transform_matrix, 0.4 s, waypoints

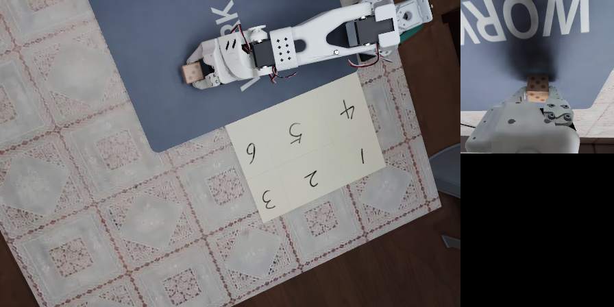R 310 -50 27, 46 -11 -88, 15 99 -4, 28. Camera 416 -61 737, -15 21 -97, -90 38 22
matrix: -0.876 0.155 0.456 0.310 0.119 0.987 -0.106 -0.050 -0.467 -0.039 -0.883 0.027; gripper: 0.028

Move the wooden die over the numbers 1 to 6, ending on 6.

matrix: -0.883 0.154 0.443 0.309 0.121 0.987 -0.103 -0.050 -0.454 -0.037 -0.890 0.048; gripper: 0.000
